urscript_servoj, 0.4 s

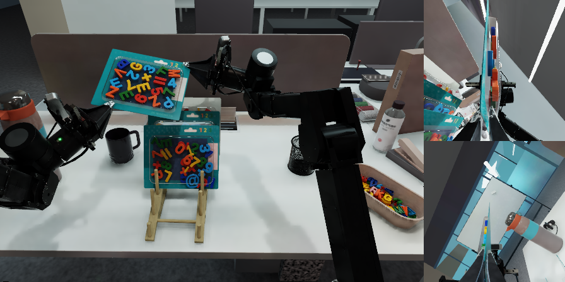R joints 17 129 105 51 -63 86, 500 7 339, 13 97 23, 50 13 -86, 2. L joints -4 82 29 79 34 -79, 369 176 289, 72 -60 33, -50 -13 85, 7. Camera -212 -47 581, 84 -1 -55, -1 -100 0
servoj([0.2957, 2.2433, 1.8394, 0.8930, -1.1017, 1.4948]) # right
rq_move(248) # right
servoj([-0.0611, 1.4275, 0.5038, 1.3715, 0.5975, -1.3803]) # left
rq_move(236) # left

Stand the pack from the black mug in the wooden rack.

servoj([0.2949, 2.2428, 1.8401, 0.8942, -1.1072, 1.5001]) # right
rq_move(255) # right
servoj([-0.0630, 1.4213, 0.5033, 1.3568, 0.5956, -1.3797]) # left
rq_move(191) # left
